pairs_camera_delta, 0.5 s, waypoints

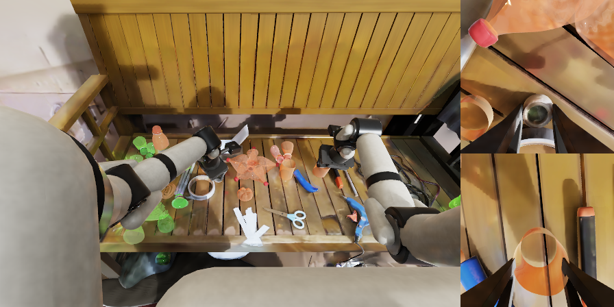R 332 41 798, -7 39 92, 99 13 2, 42. L -44 81 810, 18 58 80, 58 59 -56, 27. Base. Camera 657, 0 -70 -72

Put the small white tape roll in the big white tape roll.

R: position x=-6 y=+1 z=+2 rotation rx=+0.0 ry=-0.9 rz=+0.1 grip=+17 | L: position x=+7 y=-5 z=-11 rotation rx=-0.7 ry=+0.6 rz=-0.2 grip=-7 | base forward=+0 left=+0 turn_left=+0.0
